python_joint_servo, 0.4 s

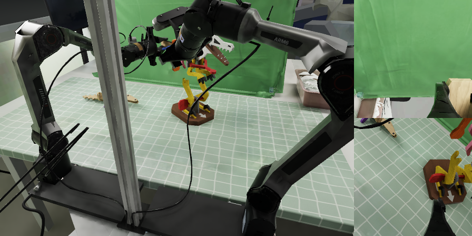R joints 71 71 -75 -35 61 26, 212 -32 328, 66 39 -65, 67 -69 27, 42. L joints -20 93 -60 6 -30 -99, 481 116 300, 93 -36 1, 0 3 100, 24. Camera -390 -207 531, 81 25 -54, 29 -96 0
right.servo_j([1.240, 1.234, -1.310, -0.615, 1.061, 0.456])
right.gripper.move(0.042)
left.servo_j([-0.342, 1.631, -1.052, 0.101, -0.526, -1.734])
left.gripper.move(0.024)

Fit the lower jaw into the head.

right.servo_j([1.240, 1.234, -1.309, -0.615, 1.061, 0.456])
right.gripper.move(0.041)
left.servo_j([-0.447, 1.757, -1.209, -0.116, -0.479, -1.519])
left.gripper.move(0.000)
